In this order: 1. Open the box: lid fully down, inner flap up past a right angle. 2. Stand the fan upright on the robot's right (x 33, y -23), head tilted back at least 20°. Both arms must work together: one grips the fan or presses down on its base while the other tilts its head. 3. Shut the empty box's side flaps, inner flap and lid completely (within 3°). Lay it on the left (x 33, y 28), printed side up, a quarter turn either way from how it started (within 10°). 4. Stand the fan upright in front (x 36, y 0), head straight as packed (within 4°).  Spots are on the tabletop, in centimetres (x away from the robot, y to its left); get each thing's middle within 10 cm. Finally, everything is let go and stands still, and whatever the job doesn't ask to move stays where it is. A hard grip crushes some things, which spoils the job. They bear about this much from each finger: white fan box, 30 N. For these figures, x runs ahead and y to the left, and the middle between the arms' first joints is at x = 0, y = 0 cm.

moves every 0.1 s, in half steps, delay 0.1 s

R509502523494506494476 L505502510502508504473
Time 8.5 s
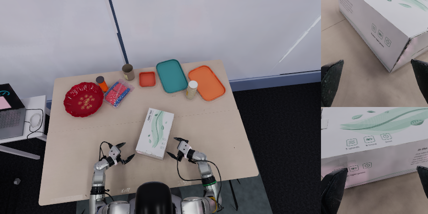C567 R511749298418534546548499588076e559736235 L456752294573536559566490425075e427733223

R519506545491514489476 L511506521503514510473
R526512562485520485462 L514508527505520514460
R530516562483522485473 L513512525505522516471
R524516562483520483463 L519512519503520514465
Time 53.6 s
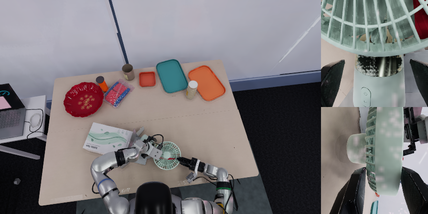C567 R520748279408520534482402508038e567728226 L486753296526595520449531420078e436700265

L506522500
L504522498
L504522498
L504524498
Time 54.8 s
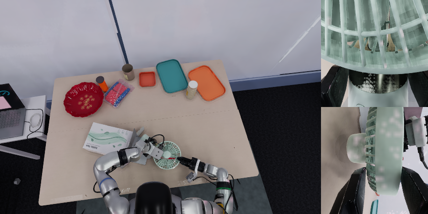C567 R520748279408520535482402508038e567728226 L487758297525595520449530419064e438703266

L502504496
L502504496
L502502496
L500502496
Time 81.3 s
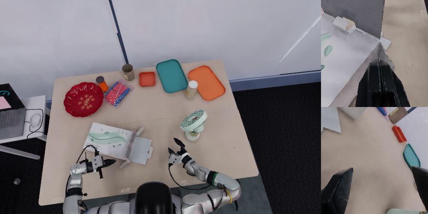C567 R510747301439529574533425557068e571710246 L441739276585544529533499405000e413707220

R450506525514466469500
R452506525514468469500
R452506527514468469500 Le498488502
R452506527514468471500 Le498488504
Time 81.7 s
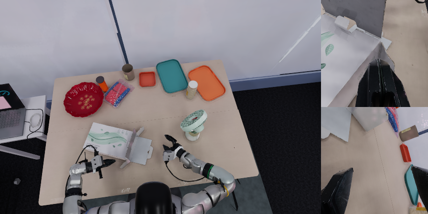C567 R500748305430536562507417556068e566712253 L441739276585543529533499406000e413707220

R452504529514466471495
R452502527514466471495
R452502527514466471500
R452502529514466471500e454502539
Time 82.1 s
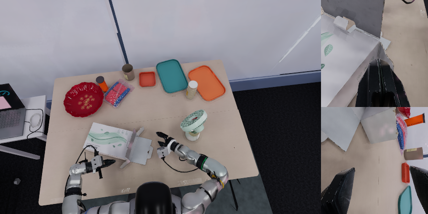C567 R490749310425546547478415547064e559712261 L441739276585543529533499405000e413706220

R456502527514470473500e454502537
R464496528513474477500
R472490526513480483500
R483492517509486488500
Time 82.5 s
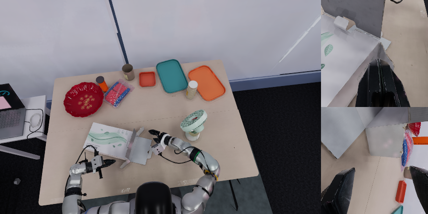C567 R483750313424553538461416538064e552712267 L441739276585543529533499405000e413706220

R485494513507490490500
R485492515506490492500
R479490515506488492500
R483490515506490492500
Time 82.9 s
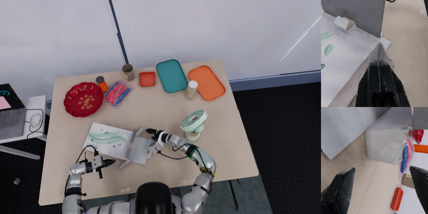C567 R481750314425556535455418534064e548711269 L441739276585543529533499405000e413705220

R485490513506490492500
R485490513506490492500 Le498488502
R487490513506492494500 Le498488504
R491490510506496498500
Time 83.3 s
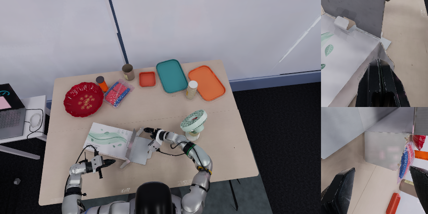C567 R478751316425559531449419529064e545711271 L441739276585544529532499405000e413705221

R496490508
R496488508
R496486506
R496488506
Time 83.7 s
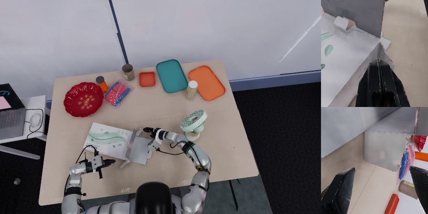C567 R479751316426559532448420529064e544710271 L441739276585543529532499405000e413704221

R496486506
R498488506
R498490504
R498494504
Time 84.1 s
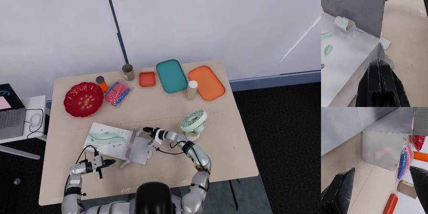C567 R478750316425558532448419528064e544710271 L441739276585543529533499405000e413704221

R500496502
hold
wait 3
R487502509 L504530500
R477504519500502500500 L508560500
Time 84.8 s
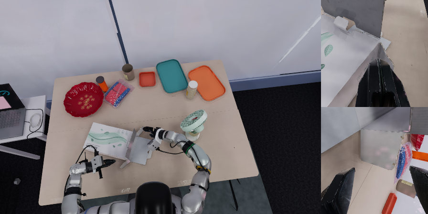C567 R476749317425558532449418527064e541710272 L442741276586542530533500406000e414707221

R474506527500506498500 L508580496
R470508530498506498500 L519582477
R466512538498508498500 L530576464
R480528531498506498500 L547548455498498500500
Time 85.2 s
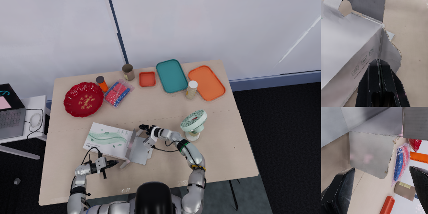C567 R470750321425558533449418527064e534711273 L444752274585543531534499406000e415712220

R497542518 L559524451500494498500
R511552511 L570504466502486494500
R510560503 L577494484508478492500
R518544501 L578494509509470490500
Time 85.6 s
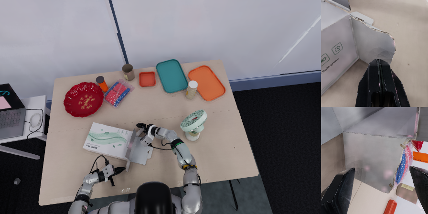C567 R467756323425556534451418528064e525713273 L454755269583540539543499410000e415712214

R528528500500500494500 L575498520509466490500
R543512492500496496490 L562502538505466490500
R545508477498490496490 L552506541502468492500
R535502456494492502477 L526498532502476494500
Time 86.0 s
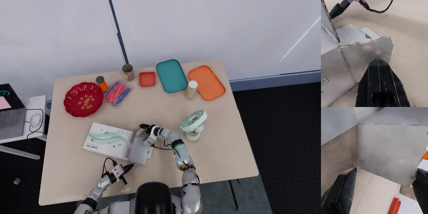C567 R476758324426557536450418528055e528715272 L464754276574534559562500422000e417715211

R510500436490496507482 L511492513500482494500
R496496436483502515472 L491480477502494494500
R479488441481506521480 L481468449506504492500
R475490448481508523489 L476458436511512491500
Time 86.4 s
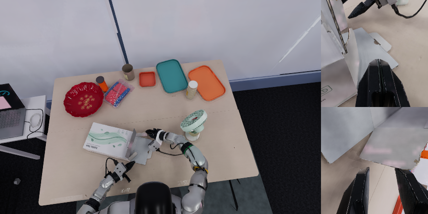C567 R477757315422555531455417533020e542715270 L462753274570533564568499427000e417714209

R477490457481510523480 L466444462513512489500
R472488462479512523481 L451442487511510491500
R468484466479512523493 L440440500506508492500
R479490477485508515500 L435452518502500496500
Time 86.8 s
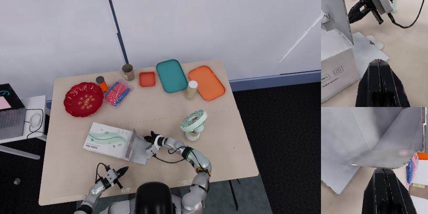C567 R473755308418548531469416545000e545717268 L452744269575527560562500422000e416706207

R491496487492504508500 L434464534500492498500e495482510
R496500494494502504500 L433474544498488500500e495494512
R498504496 L435486548494484504500
R498504496 L437494552492482506500
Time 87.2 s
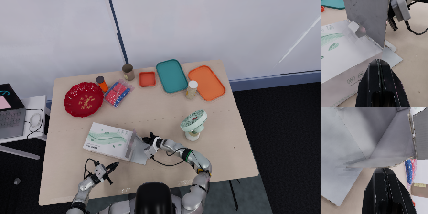C567 R472754307417546532471417547000e546718268 L441739277571528565567500426000e414703210

R498506494 L437498556492480506500
R500504496 L458502536494486504500
R500502496 L456510531490484503500
L452510539488482505500
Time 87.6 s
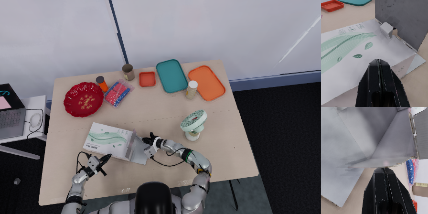C567 R472754307417546531472417548000e546718268 L434738284565531569572500431000e414703214

L441508555486478507500
L458512534488484503500
L456520531486482505500
L450522539484478507500
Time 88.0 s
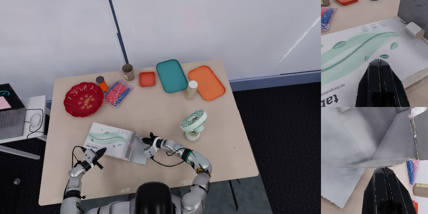C567 R472754307417546531472417549000e546718267 L427738293557537573579500439000e413703219

L445522547481476509500
L450532537479478509500
L456536527479482509500
L465534522484484507500
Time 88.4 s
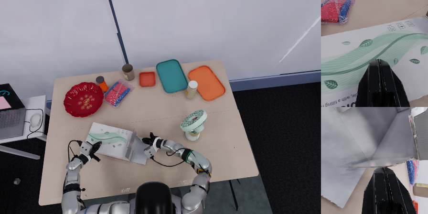C567 R472754307417546531472417549000e546718267 L419739302546544577586499449000e413705225

L469530516486488507500
L477526513488490505500
L484518507492494504500
L492520502494496502500
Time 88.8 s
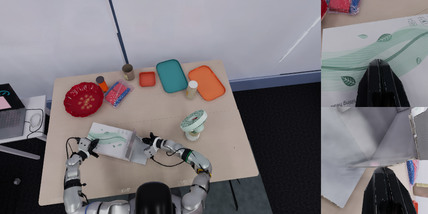C567 R472754307417546531472417549000e546718267 L414742305540550577589499455000e414707228

L496520500
L500522500
L500520500
L502520502
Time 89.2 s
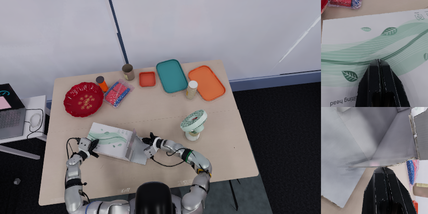C567 R472754307417546531472417549000e546718267 L414745305539550577590499456000e414708229

L502518500
L502516496
L502516494
L502516494
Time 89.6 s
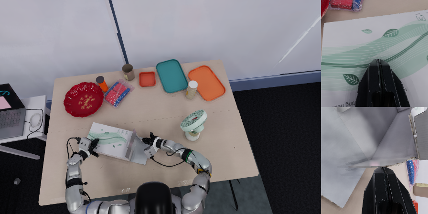C567 R472754307417546531472417549000e546718267 L414745306539549578590500456000e414709230

L500516494
L502516494
L502514494
L502514494
R488504495492510506500 L500514494
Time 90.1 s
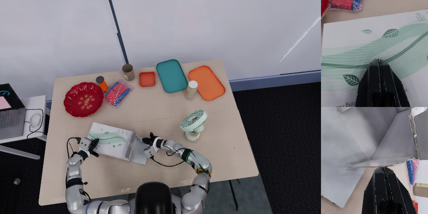C567 R472755307417546531472418549000e545719267 L414745306539549578589500455000e414709230

R477508491481520511500 L500512494
R465508490477524513500 L500512494
R458504492481522511500 L502512494
R456502499490514507500 L500512494
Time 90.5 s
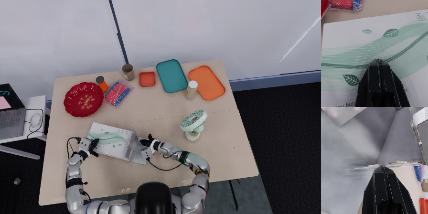C567 R466756304418545536484423561000e542722267 L414745306539549578589500455000e414709230

R458502502496506504500 L502512494
R500502492 L500512494
R543498478 L500512494
R568496464 L500512494
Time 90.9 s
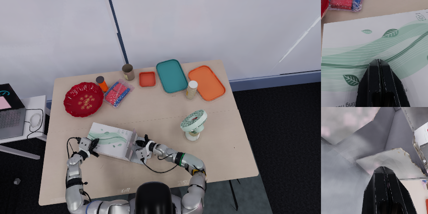C567 R467757304420546538486424563000e542723266 L414745306539549578589500455000e414709230

R538492462 L500512494
R515492447514488495500 L500512494
R506496430525484487500 L500512494
R506500438523486487500 L500512494
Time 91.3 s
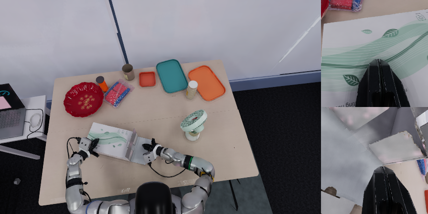C567 R473756296419546537482421559000e550722263 L414745306539549578589500455000e414709230

R494500436527484486500 L500512494
R484500433531480482500 L500512494
R465502448531480482500 L500512494
R450500471527484486500e455518513 L500512494
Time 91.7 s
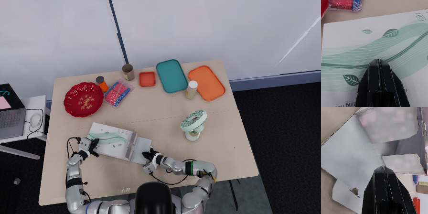C567 R469756285420548535468415543000e550722263 L414745306539549578589500455000e414709230

R458502492517492491500e461518510 L500512494
R469504508512498495500 L500512494
R475504519506500498500 L500512494
R471500518 L500512494
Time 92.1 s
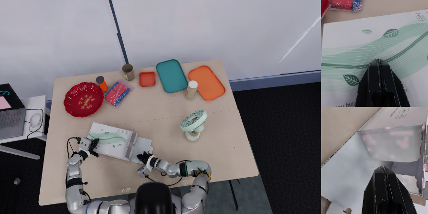C567 R464757285421549536465415538000e545724265 L414745306539549578589500455000e414709230

R473498514 L500512494
R485500509 L500512494
R488500505 L500512494
R486498505 L500512494
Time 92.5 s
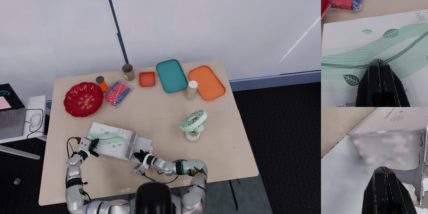C567 R461757287420548537465414537000e541725266 L414745306539549578589500455000e414709230

R484498507 L500512494
R482498505 L500512494
R482498505 L500512494
R486498505 L500512494
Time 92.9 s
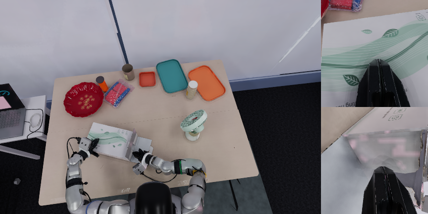C567 R459757289421548537465414537000e539725266 L414745306539549578589500455000e414709230

R492498504 L500512494
R494496500 L500512494
R496496498 L500512494
R496496498 L500512494
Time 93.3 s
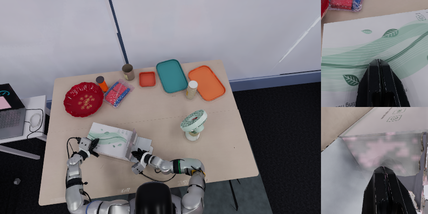C567 R458757289421549537465414537000e540722267 L414745306539549578589501455000e414709230

R494496498 L500512494
R496496498 L500512494
R496498498 L500512494
R496498498 L500512494
R498498500 L500512494
L500512494
R526468504511492489500 L500512494
R556440505519484479500 L500512494
R556404509517482475500 L500512494
R540394508508486474500 L500512494
R513382513495494480500 L500512494
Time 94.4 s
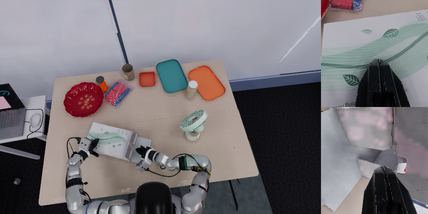C567 R465742292424554535450416522000e544711270 L414745306539549578589501455000e414709230

R505382518489500481500 L500512494
R479398525487502485500 L500512494
R460414534487504487500 L500512494
R446470535488508493500 L500512494
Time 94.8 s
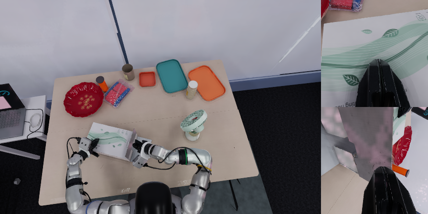C567 R461723294429563530440423522000e539699274 L414745306539549578589501455000e414709230

R446512533490510497500 L500512494
R458536530494508500500 L500512494
R507538522498508500500 L500512494
R549540513502508500500 L500512494
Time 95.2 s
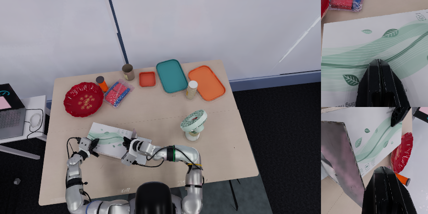C567 R453726296430565528440424526000e532699275 L414745306539549578589501455000e414709230

R568540502500506500500 L500512494
R565542490 L500512494
R567540490e565532480 L500512494
R571542486e570532474 L500512494
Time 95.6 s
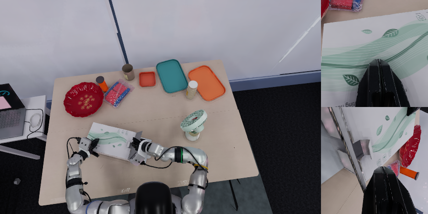C567 R465734295431566530440425528000e541703273 L414745306539549578589501455000e414709230

R547524493 L500512494
R528530498 L500512494
R520554499 L500512494
R528578502 L500512494
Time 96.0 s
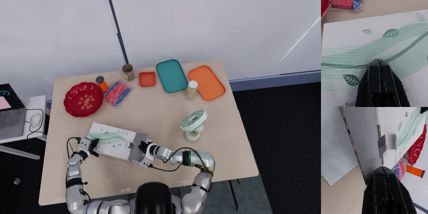C567 R471741293430565530441424528000e547708270 L414745306539549578589501455000e414709230

R508580506 L500512494
R487578515 L500512494
R475580521 L500512494
R465564522 L500512494
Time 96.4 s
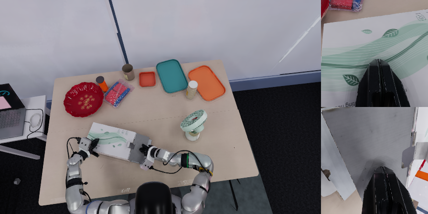C567 R467755293429564529441424527000e543715270 L414745306539549578589501455000e414709230

R456546525500506496500 L500512494
R467524524500506498500 L500512494
R485512523502506498500 L500512494
R495506520502506498500 L500512494
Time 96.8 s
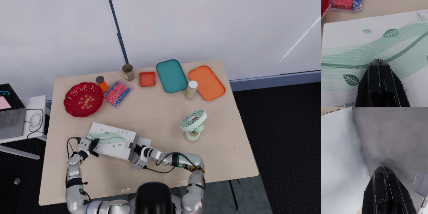C567 R461759295430565530441424527000e536718270 L414745306539549578589501455000e414709230

R491502514 L500512494
R524490507497504488515 L500512494
R556478499491504477515 L502512494
R565472488487502477511 L502512494
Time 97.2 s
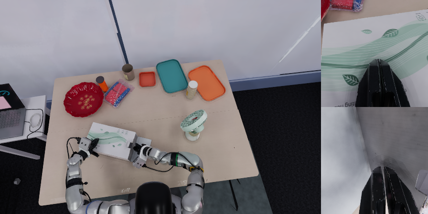C567 R464758296434569530436428527013e537716271 L413745306538549578590501456000e414709230

R563484484484500473511 L502512494
R563494484482496469511 L502512494
R559506485482492463513 L502512494
R555516487482490463508 L502512494
